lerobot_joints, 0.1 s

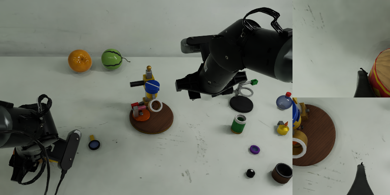R joints 28 112 -92 -18 50 29, 451 -115 149, 49 -1 -87, 11 -99 7, 42. L joints -19 104 -53 52 42 38, 361 292 38, 36 42 -83, -93 19 -30, 41. Camera 18 28 527, 74 -2 -67, -1 -100 1
{"right_j1.pos": 28.0, "right_j2.pos": 112.1, "right_j3.pos": -92.2, "right_j4.pos": -18.1, "right_j5.pos": 50.4, "right_j6.pos": 29.5, "right_grip.pos": 42, "left_j1.pos": -18.9, "left_j2.pos": 103.9, "left_j3.pos": -52.9, "left_j4.pos": 52.0, "left_j5.pos": 41.6, "left_j6.pos": 38.0, "left_grip.pos": 41}

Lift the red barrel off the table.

{"right_j1.pos": 24.4, "right_j2.pos": 106.3, "right_j3.pos": -82.4, "right_j4.pos": -13.5, "right_j5.pos": 47.3, "right_j6.pos": 21.0, "right_grip.pos": 42, "left_j1.pos": -20.9, "left_j2.pos": 101.6, "left_j3.pos": -54.3, "left_j4.pos": 43.5, "left_j5.pos": 38.7, "left_j6.pos": 39.8, "left_grip.pos": 0}
